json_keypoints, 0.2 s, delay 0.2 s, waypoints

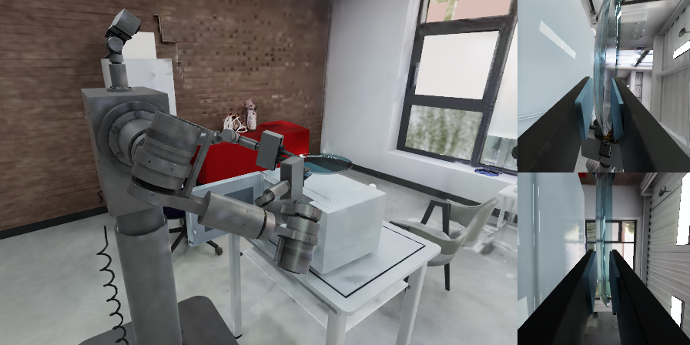R 583 -111 331, 92 39 1, -2 0 100, 11. L 632 32 334, 52 -83 -21, 10 -18 98, 17. Base. Camera -109 -892 705, 50 80 -34, 85 -53 0
{"right": {"points": [472.6, -157.0, 328.9, 583.6, -110.7, 314.9, 583.1, -110.6, 346.1]}, "left": {"points": [569.2, 131.6, 359.5, 633.6, 28.9, 352.4, 629.7, 35.6, 316.6]}, "base": [0.0, 0.0, 0.000]}

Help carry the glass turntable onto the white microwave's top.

{"right": {"points": [475.1, -158.1, 326.5, 586.1, -112.1, 319.1, 585.6, -112.0, 339.1]}, "left": {"points": [573.1, 131.6, 360.0, 637.2, 27.2, 358.9, 632.4, 36.5, 310.5]}}
